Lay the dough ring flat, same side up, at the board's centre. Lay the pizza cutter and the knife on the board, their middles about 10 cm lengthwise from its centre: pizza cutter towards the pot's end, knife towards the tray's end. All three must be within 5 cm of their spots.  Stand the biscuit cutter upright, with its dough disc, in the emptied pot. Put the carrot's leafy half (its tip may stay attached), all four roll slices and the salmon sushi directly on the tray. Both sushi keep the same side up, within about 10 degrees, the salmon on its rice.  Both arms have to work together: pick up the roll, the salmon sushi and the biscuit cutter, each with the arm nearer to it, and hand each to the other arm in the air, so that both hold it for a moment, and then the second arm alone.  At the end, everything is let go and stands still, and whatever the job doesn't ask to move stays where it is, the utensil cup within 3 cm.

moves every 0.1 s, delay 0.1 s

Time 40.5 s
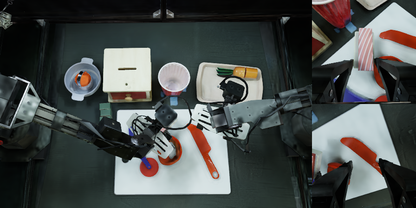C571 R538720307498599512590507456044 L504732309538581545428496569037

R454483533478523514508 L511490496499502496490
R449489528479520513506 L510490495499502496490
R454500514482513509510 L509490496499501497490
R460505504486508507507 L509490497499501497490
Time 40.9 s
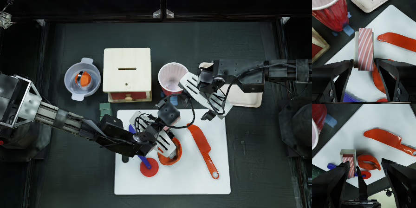C571 R525717317486598488574502432054 L506732309539581544429497570037

R474503499492503505500 L508491497500501497490
R484497499496501504500 L505494498
R490494502499501504500 L503495499
R492494502499501504500 L501497499
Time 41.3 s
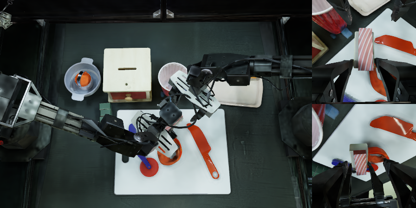C571 R519719317483596480571497429059 L508730309541580543429498571037

R493495503500501503500 L501497499
R494495503 L501498499
R495495503 L501497498
R496496502 L500498499
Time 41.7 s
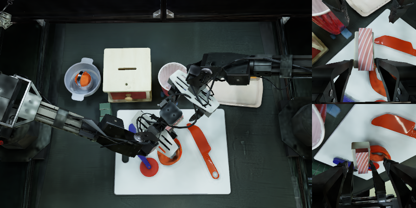C571 R518719317482596479570498429059 L508730309541580543429498571037

R497497501
R498499500
hold
hold
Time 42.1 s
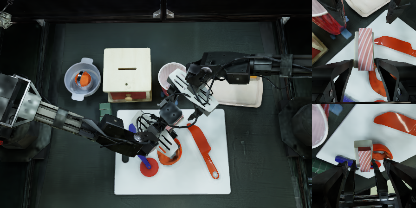C571 R517718317480596480570499429059 L508729309541580543429499570037

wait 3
R499510500
R498520500
R498525499
R501527496
R502524495
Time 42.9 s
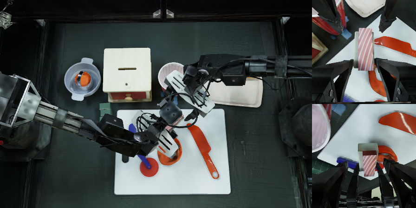C571 R514723318479596480570501428059 L508729309541580543429499570037

R503520494
R504514494
R505509494
R505506494499499499494
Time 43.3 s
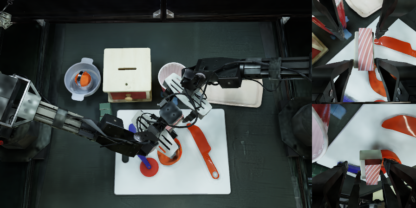C571 R513727318478596480569501428059 L508729309541580543429499570037

R505506494499499498494
R506506495499499498490
R505504496500499499493
R503503497500500499475
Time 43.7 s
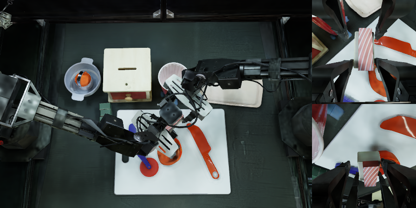C571 R514728317479596479570500428049 L508729309541580543429499570037

R501501498500500500478
R500500500500500500488
R500500500500500500490
R499499501500500500490
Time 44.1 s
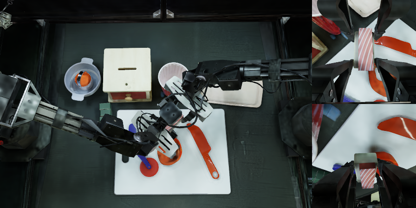C571 R515729316480596479570499429037 L508729309541580543429499570037

R500500500500500500490
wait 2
L500500500500500500514
hold
R514500504500505500490 L500500500500500500508
R529500508500510500490
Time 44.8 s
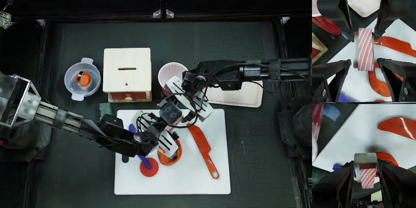C571 R516729316480596479570499428037 L508729309542580543429499570048

R547497516500521501490 L492488494499499500500
R561496522500529501490 L484476488499497500500
R564500529501532501490 L465475486495489497500
R564503536501533501490 L450481484491481496500
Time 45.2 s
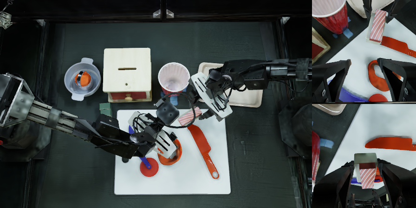C571 R532730321476596484549498413037 L505724306541580543426501568048

R558510544501534501490 L436495489491474498500
R553515549501534501490 L428507495492471501500
R535523548500531501490 L425520502496469504500
R519527544500528500490 L425526507499469506500
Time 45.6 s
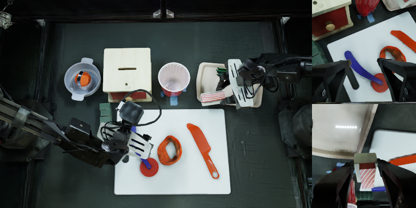C571 R551733336471596496510499401037 L483722302530583546409511540048

R506527530500519500490 L436531512504470508500
R502526517500511499490 L446533515507471509500
R501523508499505499490 L464530516508477509511
R502521504499503499490 L477526514507483508511
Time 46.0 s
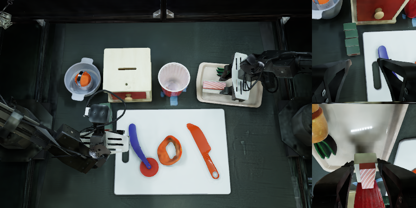C571 R553741346470595503490500401037 L463730306506583555400505504050

R503514502 L488517509505490506506
R504509501 L493510507503495505500
R504505501 L495506506502497504500
R504504501 L497505504501498502500
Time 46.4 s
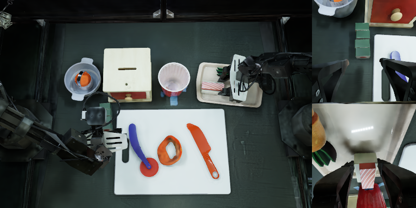C571 R553744346470595503488500401037 L459734308497581559400500494058

R504504501499501499514 L497505503501498502500
R505504501 L497505503501498502500
R503502501499501499508 L498504503
R502501501 L499502502
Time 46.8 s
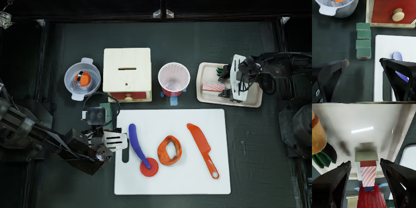C571 R553745346470595503488499401049 L458735308495580559400499493058

hold
hold
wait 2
R501487500 L499511507
R503474499 L499521513
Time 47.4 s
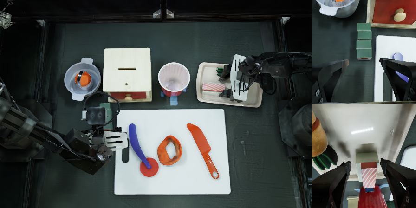C571 R554745346471596502487499401049 L458736309494580560400499492058

R498460496504497505500 L499525517
R490453494508495510500 L499523517
R485458491508494512500 L498518513
R483465486507492510500 L499514510
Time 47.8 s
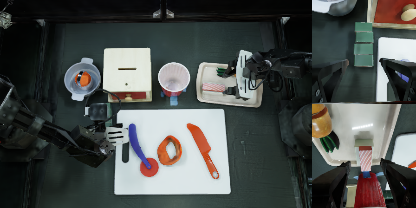C571 R554733345466594505489502401049 L458744314494580559400499492058

R489480489504494506500 L498508506
R494490493502497503500 L498504503
R497495497 L498501501500501501494
R498497498 L499501501500500501494
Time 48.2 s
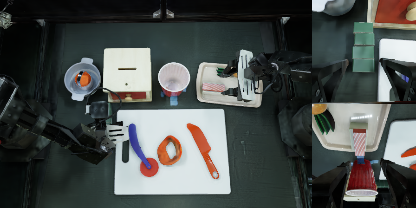C571 R551727342460591507494505400049 L458746316494580559400499492057

R497497498 L498501501500500501490
R497497498 L498501500500500501493
R498498498 L499500500500501500474
R499498499 L500500500500501500477
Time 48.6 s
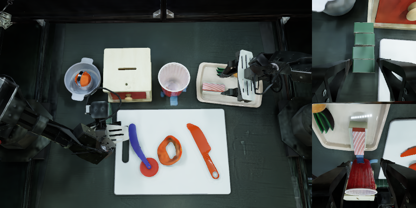C571 R551727342460591507495506400049 L457746316494580559400499492042

L500500500500501500488
L500500500500500500489
L500500500500500500489
L500500500500500500489
R484495492499491498500 L500488495500503500490
R469490484499482495500 L500477491500506500490
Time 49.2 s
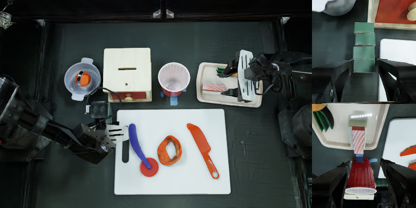C571 R550726341459591507496506400049 L457746316494580560400498492036

R449481476500473494506 L510468478500515499490
R439475471501468494506 L519466466500523499490
R434472469501467495509 L540470465499529498490
R433470469501467495506 L555474469499531497490
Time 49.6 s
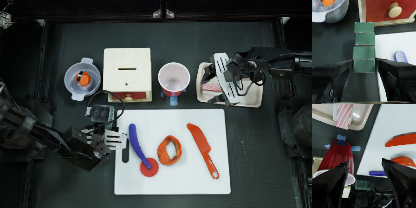C571 R534720332466594495529505404055 L460738310504580560401495513036

R436477471501470495500 L565479481499531496490
R440484472502472495500 L569484489499531496490
R454498478501478494500 L566486499499528497490
R468508484500483493500 L561487508499525497490
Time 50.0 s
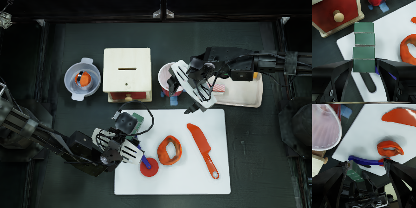C571 R513715321477596485561502421059 L480733304527581553414496551036

R482506494500491496500 L548487510499519496490
R491500499500496499500 L539487510498515496490
R495496502 L525489504499508497490
R496495502 L516490501499503497490
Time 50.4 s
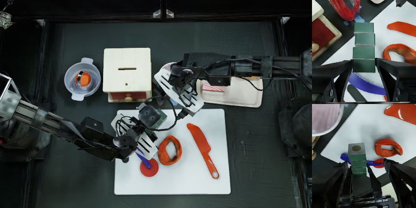C571 R508718318485597482570498428059 L494731308539581544429496570036

R496494501 L510492498499500497490
R496495502 L509492497499500497490
R497496501 L509492497499500497490
R498497502 L509492497499500497490
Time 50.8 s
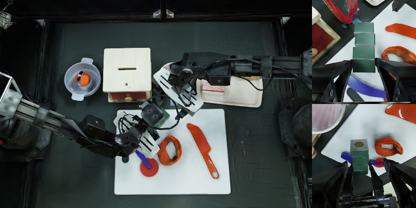C571 R507717318484597482570498429059 L495730308540581544430496571036

R499498501 L506495498
L504496498
L502498499
L501499499
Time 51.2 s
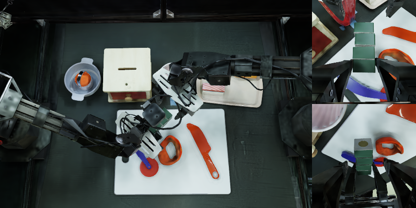C571 R507717318484597482570499429059 L497729308541580543430498571036

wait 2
R497509499
R496519497500498500500
R496526496
R498528494
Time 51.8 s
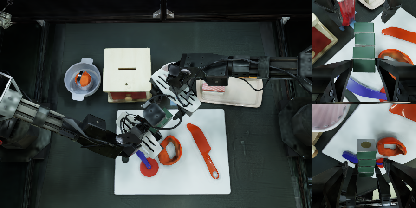C571 R505719318483597482571500430059 L497729308541580543430498571036

R501525493
R502522493
R503514494
R504509496
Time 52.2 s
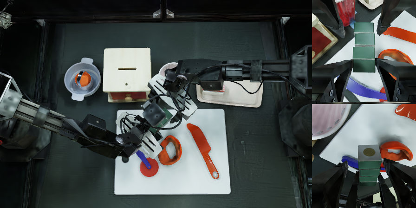C571 R504726317483597482571500430059 L497729308541580543430498571036

R505506496500499499493
R505507496500499498493
R504506497500500499490
R505506497500500498493
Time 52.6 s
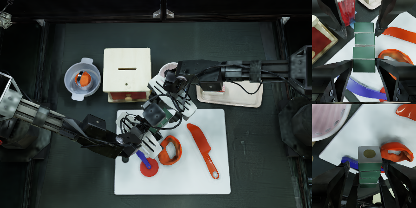C571 R504726317483597482571500430052 L497729308541580543430498571036

R504505497500500499475
R502503498500500499478
R500501499500500500488
R500500501500500500489
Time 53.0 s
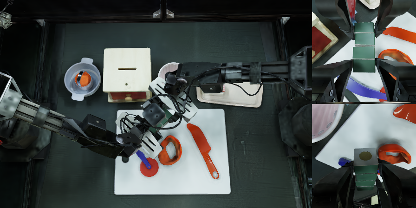C571 R505728316484597482572499431037 L497729308541580543429498571036

R500500501500500500489
R500500501500500500489
L500500500500501500514
hold
R514495511500504500490 L500500500500500500507
R527491521500508500490
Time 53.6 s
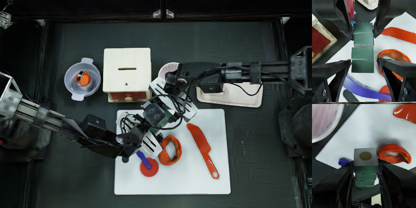C571 R506728316485597482572499430037 L498729307542580543430499571048

R545480529500516501490 L492489495
R556474532501522502490 L487477489
R565478529501523502490 L474472487499500499500
R568483525501523502490 L463473487
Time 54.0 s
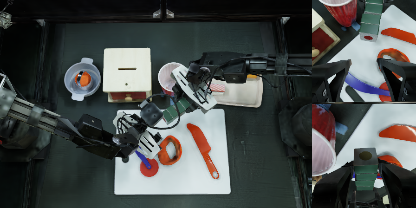C571 R522724325483597485557498418037 L495724306542580543429499571047

R571491523500524501490 L455481495
R572495521500524501490 L450488501
R573502520500523501490 L456494503
R572508520500523500490 L463497502
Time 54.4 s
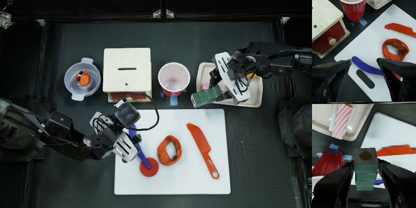C571 R547721333478597491532499405037 L481716304543580542430500571047

R569519518500524500490 L478500501
R567528516499524500490 L489503500
R552539512499522500490 L496504500
R538546508499521499490 L497505500
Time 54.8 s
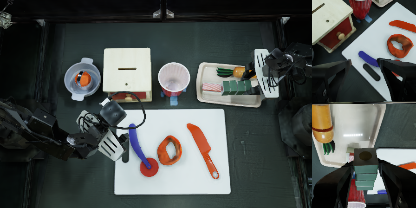C571 R570727340476597499504499400037 L474714304543580542430500571047

R520541503499513499490 L497505500
R510534500499508499490 L497504500
R504526499499504499490 L498504500
R503522499498502499490 L498503500
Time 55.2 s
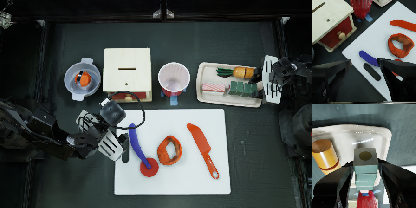C571 R577740342475597503489500401037 L474715304543580542430500571047

R503515498 L499502500
R503509498
R503505498 L500502500
R503504498
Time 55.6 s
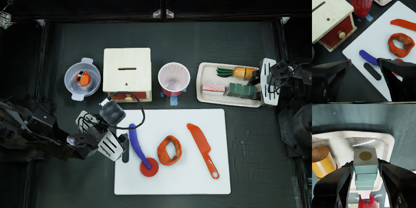C571 R577743342475597503488500401037 L473715304542580542429500571047

R503504498499501498514
R503504498
R501501500499500499507
hold
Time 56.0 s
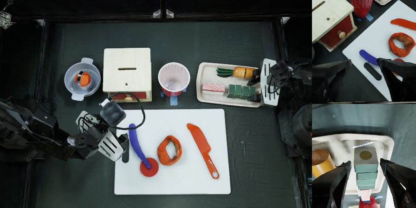C571 R577744342476597502487499401048 L473715304542580543429499571047

R502488499
R503474500
R503460502
R502453504502501502500
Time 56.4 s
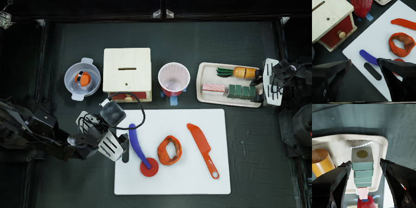C571 R579740340478597500488497401048 L473716304542580543429499571047

R501456504
R501461504
R499474504
R498486505
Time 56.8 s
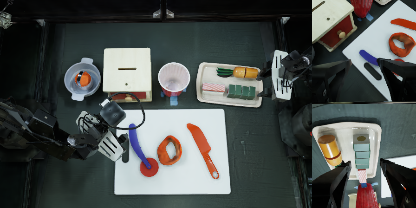C571 R580727340477597501488498401048 L473716304542580543429499571047

R498492505
R497493505
R497494505
R497494505
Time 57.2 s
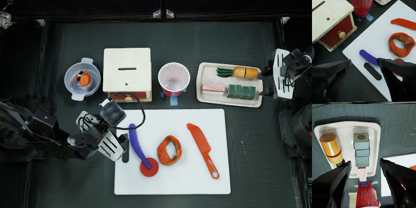C571 R580726340477597501487498401048 L473716304542580543429499571047

R498495503
R499497502
hold
hold
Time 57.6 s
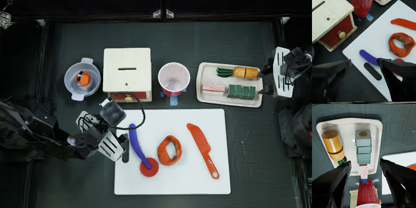C571 R580724341476597502487499401048 L473716304542580543429499571047

hold
hold
hold
hold
